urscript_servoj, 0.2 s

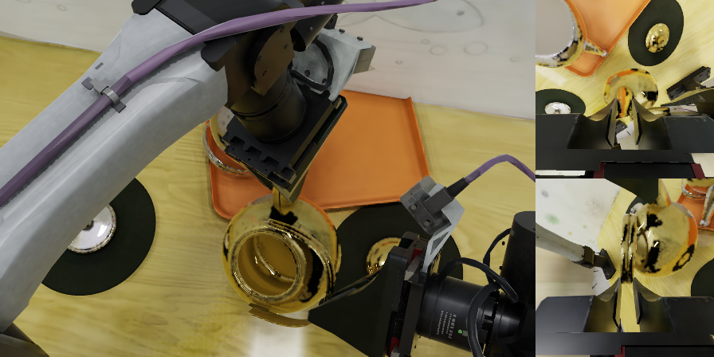R joints 0 56 29 -23 -66 4, 182 -73 165, 26 91 -31, 54 -40 -74, 19. L joints -33 113 112 -76 15 -3, 302 -20 183, 3 -33 -94, -54 -80 26, 24. Camera 100 -23 699, 37 4 -93, 10 -100 0
servoj([0.0044, 0.9730, 0.5138, -0.4010, -1.1489, 0.0709]) # right
rq_move(200) # right
servoj([-0.5811, 1.9785, 1.9462, -1.3193, 0.2580, -0.0449]) # left
rq_move(183) # left

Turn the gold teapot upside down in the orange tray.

servoj([-0.0050, 0.9862, 0.5425, -0.3899, -1.0844, -0.1945]) # right
rq_move(255) # right
servoj([-0.5813, 1.8723, 1.8516, -1.1777, 0.2512, -0.0164]) # left
rq_move(255) # left
